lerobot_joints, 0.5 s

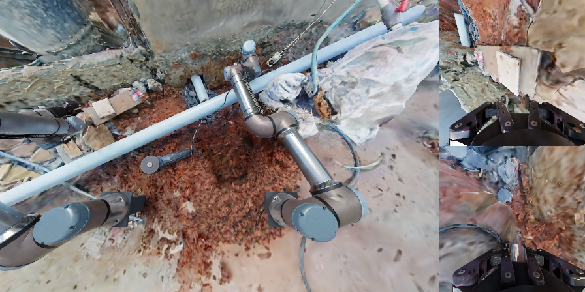R joints -73 -192 14 -77 78 101, 979 -319 201, 29 -13 -95, 95 12 28, 30. L joints 121 -40 106 -195 -117 -24, 603 813 311, 72 -8 -69, -48 66 -58, 50. Camera 136 -104 1029, 27 0 -96, 0 -100 0
{"right_j1.pos": -72.6, "right_j2.pos": -192.5, "right_j3.pos": 13.7, "right_j4.pos": -76.8, "right_j5.pos": 78.0, "right_j6.pos": 100.7, "right_grip.pos": 34, "left_j1.pos": 121.4, "left_j2.pos": -40.3, "left_j3.pos": 105.8, "left_j4.pos": -195.1, "left_j5.pos": -116.6, "left_j6.pos": -24.0, "left_grip.pos": 57}

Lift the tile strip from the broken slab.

{"right_j1.pos": -72.7, "right_j2.pos": -192.3, "right_j3.pos": 12.8, "right_j4.pos": -75.6, "right_j5.pos": 77.9, "right_j6.pos": 100.6, "right_grip.pos": 0, "left_j1.pos": 121.4, "left_j2.pos": -40.3, "left_j3.pos": 105.8, "left_j4.pos": -195.1, "left_j5.pos": -116.6, "left_j6.pos": -24.0, "left_grip.pos": 57}
